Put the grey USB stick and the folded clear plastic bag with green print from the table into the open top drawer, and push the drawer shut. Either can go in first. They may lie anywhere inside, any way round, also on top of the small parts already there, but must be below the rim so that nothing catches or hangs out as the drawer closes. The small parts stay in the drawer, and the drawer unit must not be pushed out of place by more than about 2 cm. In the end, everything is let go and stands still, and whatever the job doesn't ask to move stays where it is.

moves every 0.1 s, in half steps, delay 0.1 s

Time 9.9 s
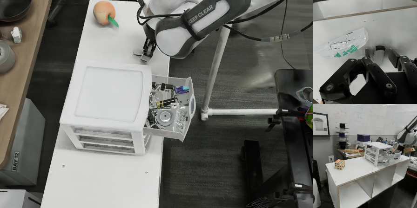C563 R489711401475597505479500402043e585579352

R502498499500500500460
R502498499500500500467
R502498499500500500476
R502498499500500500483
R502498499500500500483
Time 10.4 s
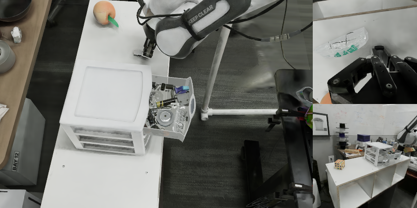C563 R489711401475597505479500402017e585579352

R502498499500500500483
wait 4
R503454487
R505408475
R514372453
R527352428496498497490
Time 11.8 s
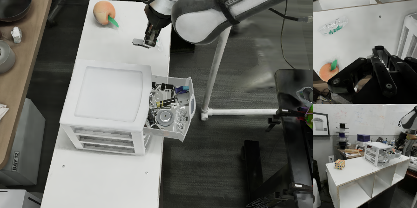C563 R492677386474596506481501402016e603560341

R552394389
R551434387498496496490
R548464391
R545488397
R534498425
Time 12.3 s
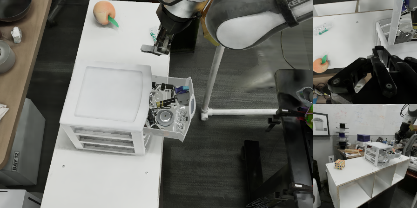C563 R499661367474596505483500402016e620552335

R528500426
R522498424
R521496416500498500490
R514494428
R514498426
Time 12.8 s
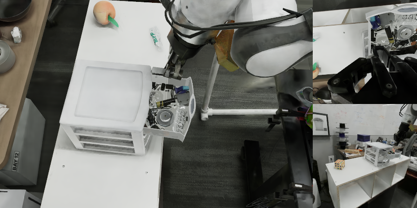C563 R505663351476597504483500401016e626550333

R514504426499496503490
R517510418
R513508431
R501528448
R490550462
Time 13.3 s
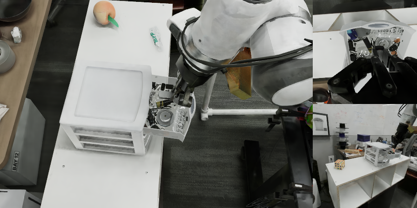C563 R509665337476597503485500401016e629549331

R481568471
R479560479
R457544490
R442524500
R433508504
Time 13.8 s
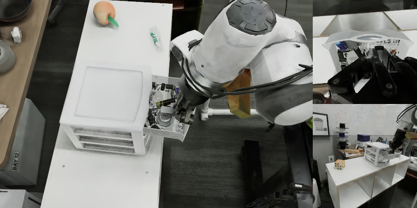C563 R510674333476597503485500401016e624550330

R429502506
R434504506
R441506507
R447508506
R450506507
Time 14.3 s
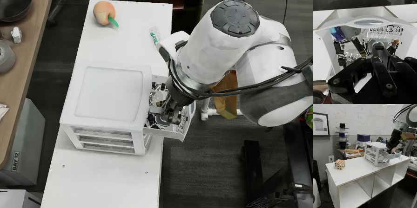C563 R503675333474597504485500401016e619552330

R453506508
R454506507
R461506506
R467504505
R471504505
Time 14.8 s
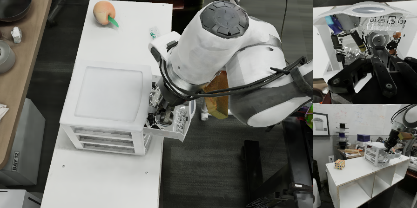C563 R499675333474596504485500401016e616553329

R476504505
R478504504
R478504504
R479502504
R485502501
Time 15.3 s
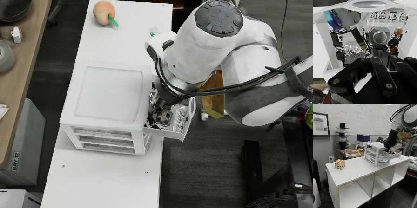C563 R497675334474597504484500401016e614553329

R492502497
R498502496
hold
R504498498
R504496500
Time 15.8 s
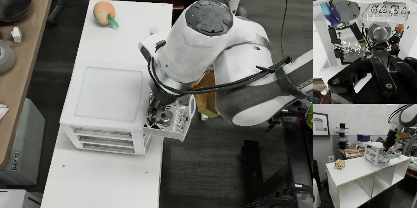C563 R495676334475597503485500401016e612554330

R504496500
R504496500
R504496500
R504496500
R504496500
R504496500
R504498500
R504498500
R504500500
R504500500
R504502500
R503502501
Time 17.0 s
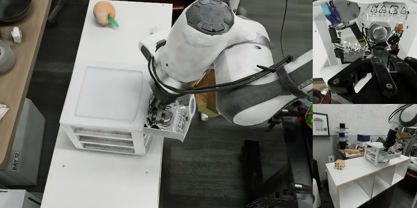C563 R495676334475597503485500401016e612554330

hold
hold
hold
hold
R500500500501500502515
R500500500501500502515
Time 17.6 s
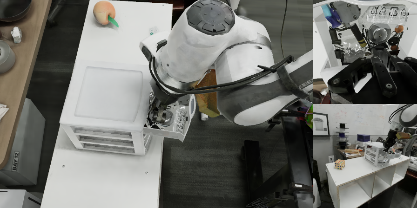C563 R496676334476597503485500401016e613554330

R498500501501500502515
R498500501501500502509
hold
hold
hold
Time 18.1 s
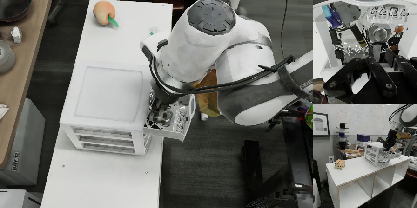C563 R496676334475597503485500401031e613554330

hold
hold
hold
hold
R510458506
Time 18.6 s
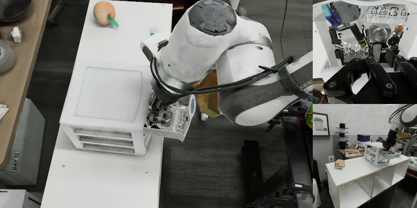C563 R496676334475597503485500401031e613554330

R521416512499504498500
R523414542498516496500
R521428570495526494500
R517454588495532494500
R510478596493534490500
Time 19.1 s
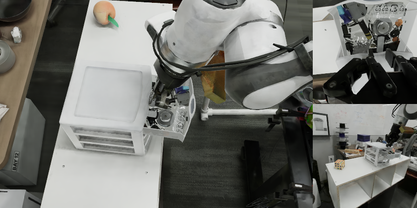C563 R498665340475597504479499402031e620551331

R502490593493536490500
R495492589490538489500
R490492588490538489500
R486496588490538489500
R484498589490538489500
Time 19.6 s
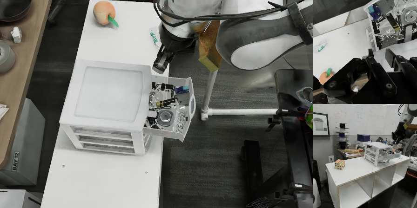C563 R501661359479598507458498409031e621551334

R482502589490538489500
R483506591489538492500
R480508590489538492500
R481522588488538490500
R480534586488540490500
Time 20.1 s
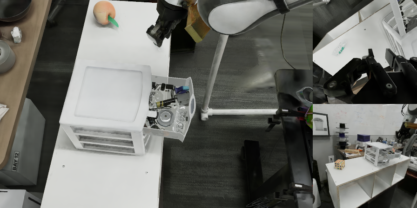C563 R501661377484598508439496421031e617553337

R479542575490538489500
R478556569490538489500
R478568563491536491500
R478576560489536492500
R479580562489538492500
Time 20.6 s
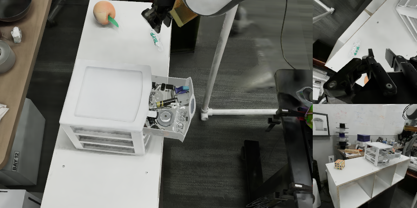C563 R501668392489599507422496437031e608557341

R478582564489538492500
R477582565489538492500
R476582563489538492500
R476582563489538492500
R476578559492536493500
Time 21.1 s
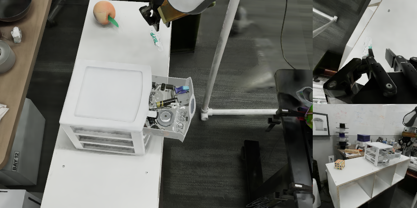C563 R502682404494600504410497456031e598565345

R477560543492526493500
R477554534493524495500
R478546527491522496500
R480540523491520496500
R482538522491516496500
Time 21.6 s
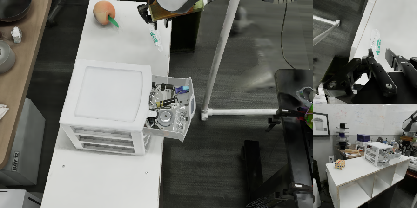C563 R501691413497600503404498471031e590573350

R484534517493514495500
R484530512494512496500
R484528508494512496500
R484526508494512496500
R486526507492510497500
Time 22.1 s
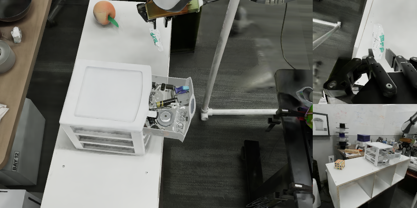C563 R500696417499600503402499478031e587576352

R486526507492510497500
R487522504492508497500
R487518500494506496500
R487514496495504498500
R485512492495504498500
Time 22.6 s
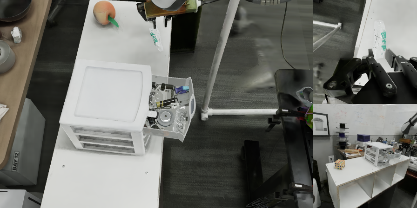C563 R500698419499600502402499481031e586579353

R487510491495504498500
R487510491495504498500
R487510493
R491508496
R495506498
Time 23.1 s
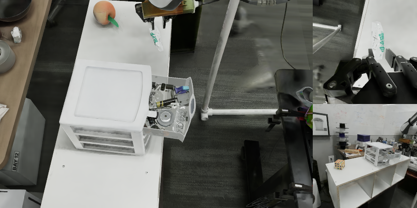C563 R499699418500600500401500483031e585580354

hold
hold
R502496499
R504496500
R504496498
